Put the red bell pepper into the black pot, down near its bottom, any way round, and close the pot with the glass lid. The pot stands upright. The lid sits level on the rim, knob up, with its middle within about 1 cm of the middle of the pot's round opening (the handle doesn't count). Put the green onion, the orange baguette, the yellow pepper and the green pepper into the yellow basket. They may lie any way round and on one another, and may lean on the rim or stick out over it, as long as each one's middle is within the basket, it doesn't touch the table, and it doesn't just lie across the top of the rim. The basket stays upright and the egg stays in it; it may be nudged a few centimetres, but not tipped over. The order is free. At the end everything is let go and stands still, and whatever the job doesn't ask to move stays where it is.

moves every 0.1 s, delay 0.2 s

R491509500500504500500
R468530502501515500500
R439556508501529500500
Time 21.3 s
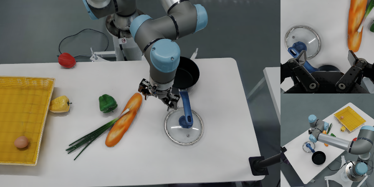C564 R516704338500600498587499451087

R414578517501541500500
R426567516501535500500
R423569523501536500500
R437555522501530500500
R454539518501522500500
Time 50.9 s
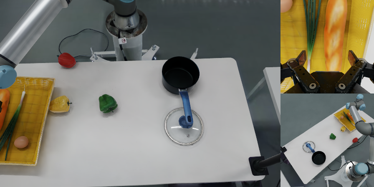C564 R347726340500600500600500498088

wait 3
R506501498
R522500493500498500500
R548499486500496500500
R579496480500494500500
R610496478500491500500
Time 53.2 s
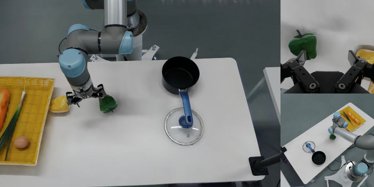C564 R451729352500600500596500528088

R521505518
R510503509
R505502504
R502501502
hold
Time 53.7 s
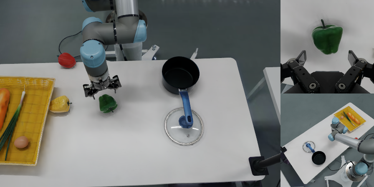C564 R462731361500600501595500532088

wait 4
R500506499
R500512499
R500518500
R500523500
R500524500
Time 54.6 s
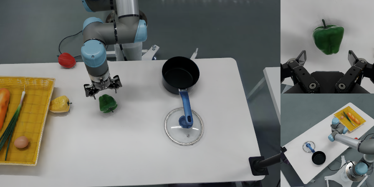C564 R463732361500600500595500532088

R500523500
R500523500
R500524500
R500525501
R500526501
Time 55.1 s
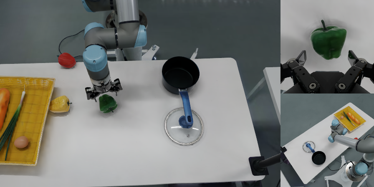C564 R463739361500600500595500532088

R500526501
R500524500
R500519500
R500515500
R500510500500500500460
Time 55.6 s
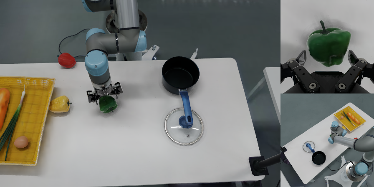C564 R463746361500600500595500532087

R499506501500500500460
R499504501500500500460
R499503501
R500502500500500500460
R500502501501500500460
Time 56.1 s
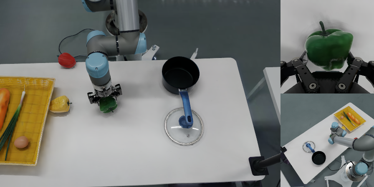C564 R463749361500600500595500532073

R500502501501500500460
R500502501501500500460
R499502501
R499502501
R499502501
R500502501
R500482501
R500462501
R489441498
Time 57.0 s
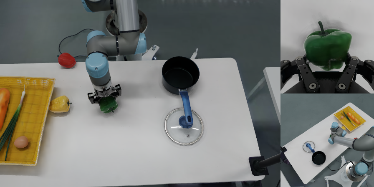C564 R463749361500600500595500532069

R478425493
R459424488
R463441489
R452446486
R444449484
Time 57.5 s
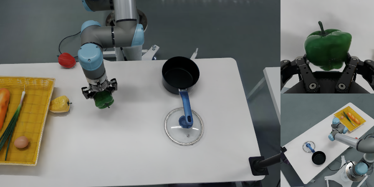C564 R458733360500600501595500532069

R434447480
R427444478
R442458483
R440457483
R457470488
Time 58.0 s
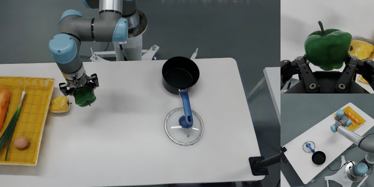C564 R441717355500600500595500532069

R470479492
R482488495
R491494498
R495497499
R498499499
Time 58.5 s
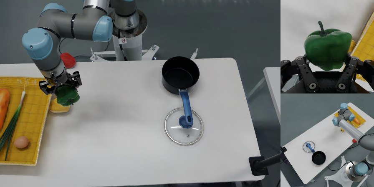C564 R429708352500600500595500532069

hold
hold
hold
hold
hold
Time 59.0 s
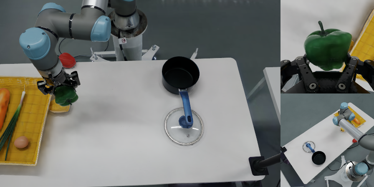C564 R428707351500600500595500532069

R491504495
R465515481
R428531466
R389550456
R403544463
R385556467
R384560475
R408548483
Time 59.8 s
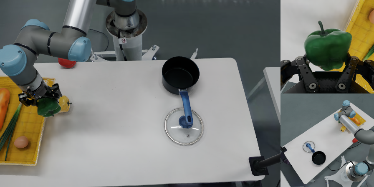C564 R407717342500600501595500532069

R422542490
R450528495
R470517498
R484509499
R492504499
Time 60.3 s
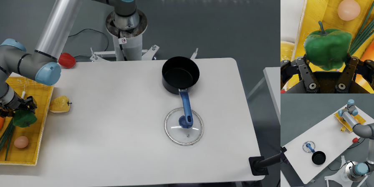C564 R381730337500600501595500532069

R496502499
R498501499
hold
hold
hold
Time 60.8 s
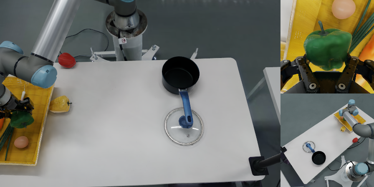C564 R378732337500600501595500532069

hold
R500505500
R500511501
R500517501
R501522502
R501521502
R501522501
R501522501
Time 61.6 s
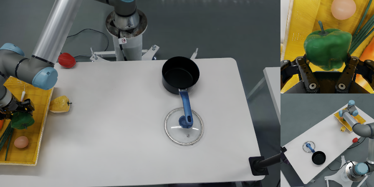C564 R378735337500600500595500532069

R501524501
R501525501
R501521501
R501517501
R501513501
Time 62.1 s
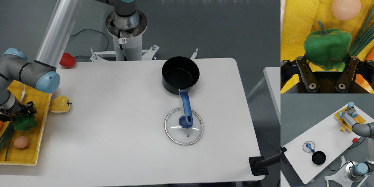C564 R378742337500600500595500532069

R501509501500500500517
R501506502500500500517
R501504502500500500517
R501503502500500500517
R501502502500500500517
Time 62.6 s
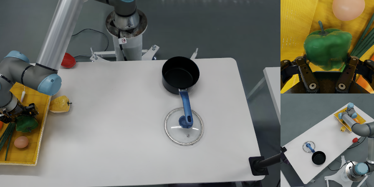C564 R378745337500600500595500532069

hold
hold
hold
hold
hold
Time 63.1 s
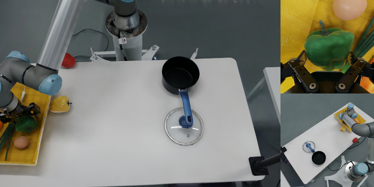C564 R378746337500600500595500532085

hold
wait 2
R500476500
R500451500
R500440499
R499437499
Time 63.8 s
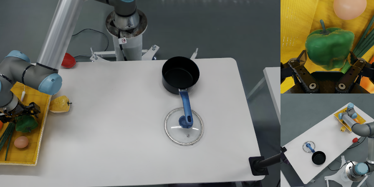C564 R378744337500600500595500532085

R500453499
R500469500
R500482500
R500491499
R500495499
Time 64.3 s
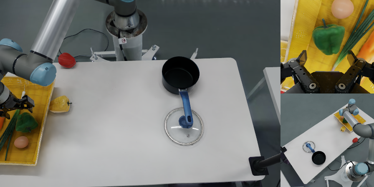C564 R378729337500600500595500532085

R500498499
hold
hold
hold
hold
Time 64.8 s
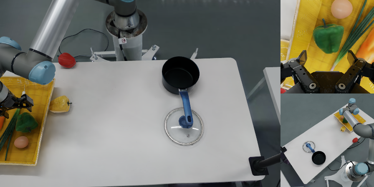C564 R378727337500600500595500532085

R501501500500498500500
R505501502500494500500
R510501504500488500500
R517502507501482500500
R525503510501475500500
R531504513501468500500
R536505516500462500500
R540505519500457500500
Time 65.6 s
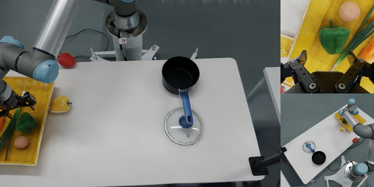C564 R382727338500600500589500546085

R543506522500453500500
R545507525500451500500
R546508527500450500500
R545508528500450500500
R543509529500452500500
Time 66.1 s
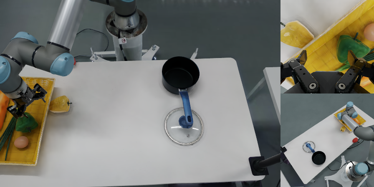C564 R394729344500600500560500580085

R540509528501455500500
R536508527501459500500
R531508524501464500500
R524506521500471500500
R518505516500478500500
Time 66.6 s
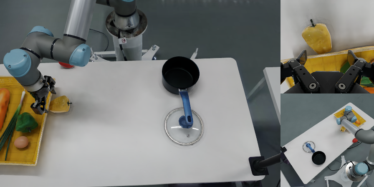C564 R406731351500600500516500599085

R511504511500486500500
R507503506500492500500
R503502504500496500500
R502501502
R501501502
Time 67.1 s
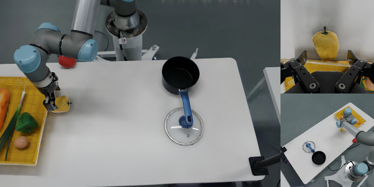C564 R412732356500600500494500600085

hold
hold
hold
hold
hold
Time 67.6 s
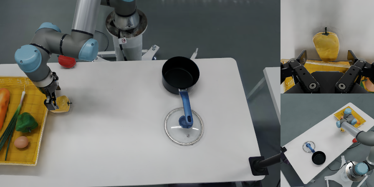C564 R412732356500600500493500600085

hold
R500506499
R500512499
R500518499
R500523500
R500525500
R500523500
R500524500
R500524500
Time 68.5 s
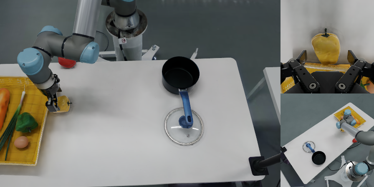C564 R412737356500600500493500600085

R500525500
R500526500
R500526501
R500524501
R500519501
